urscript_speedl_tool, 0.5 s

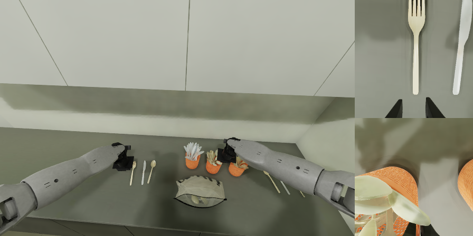R 280 787 486, 0 98 22, 97 6 -24, 4. L -288 788 432, 0 99 12, 100 -1 5, 21. Base. Camera 894, 0 67 74, 100 0 0

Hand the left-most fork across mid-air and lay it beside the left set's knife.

speedl(in_tool([0.035, -0.002, 0.018, 0.15, -0.05, -0.59]), a=5) # right
rq_move(255) # right
speedl(in_tool([0.000, 0.000, 0.000, 0.00, 0.00, 0.00]), a=5) # left
rq_move(193) # left
set_base([0.000, 0.000, 0.000])
